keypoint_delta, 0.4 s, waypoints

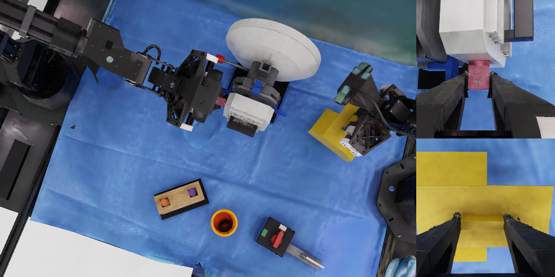R 322 794 202, -18 96 21, 62 -6 78, 35. L 23 746 236, 67 74 -4, -35 28 -90, 17. Camera 911, 0 98 20, 100 0 0

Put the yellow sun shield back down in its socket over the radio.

R432401473504493518452497467 L487516471530471573516467536
